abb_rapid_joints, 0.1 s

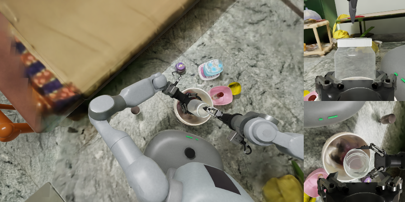R joints -126 -54 102 124 6 -9 -59, 349 21 488, 17 30 -94, 16 93 32, 95. L joints 2 -33 62 -85 -49 -28 56, 369 54 365, -17 -93 -32, -97 22 -12, 90. Camera 213 280 1305, 11 5 -99, 33 -94 -1
T_ROB_R: MoveAbsJ [-126.5,-54.5,101.8,124.5,5.6,-9.2,-58.7], vmax, fine, tool0;
T_ROB_R: g_MoveTo 95.3;
T_ROB_L: MoveAbsJ [2.3,-32.7,61.9,-85.0,-49.1,-27.7,56.4], vmax, fine, tool0;
T_ROB_L: g_MoveTo 90.0;

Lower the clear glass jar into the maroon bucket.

T_ROB_R: MoveAbsJ [-128.7,-56.4,100.2,123.6,3.4,-10.5,-56.8], vmax, fine, tool0;
T_ROB_R: g_MoveTo 96.5;
T_ROB_L: g_MoveTo 49.0;
